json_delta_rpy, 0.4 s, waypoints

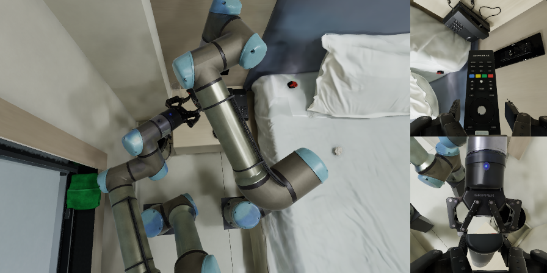R 450 -14 880, -28 30 -91, 71 70 1, 47. L 451 -12 795, 63 -66 -41, 73 69 0, 63. Camera 74 0 1568, 29 -6 -96, -8 -100 3

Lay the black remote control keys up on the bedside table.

{"right": {"position": {"x": -0.2, "y": -0.1, "z": 0.0}, "grip": 0.07}, "left": {"position": {"x": 9.8, "y": -10.5, "z": -6.0}, "rotation": {"roll": 0.0, "pitch": 0.1, "yaw": 0.0}, "grip": 0.72}}
